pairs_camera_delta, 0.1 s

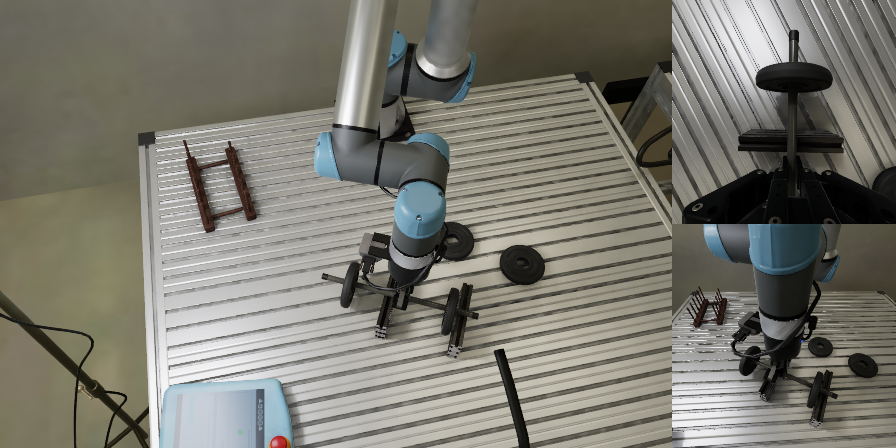R 129 139 1171, 0 55 84, 29 -80 52, 12. Camera 1126, 0 -55 -84

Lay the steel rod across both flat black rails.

position x=+0 y=-2 z=-2 rotation rx=+0.4 ry=+0.1 rz=+0.3 grip=-11
